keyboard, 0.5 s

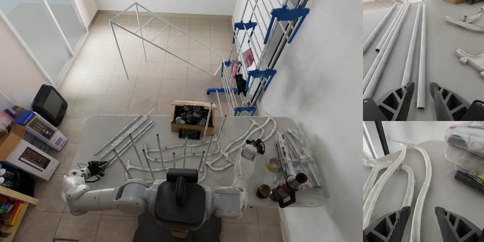R 590 1304 679, 59 55 59, 70 0 -71, 36. L -516 1331 528, 50 59 63, 78 0 -62, 21. Camera 1379, 1 83 56, 100 -1 0

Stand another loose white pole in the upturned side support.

L> d4 f23 w7 e1 l1
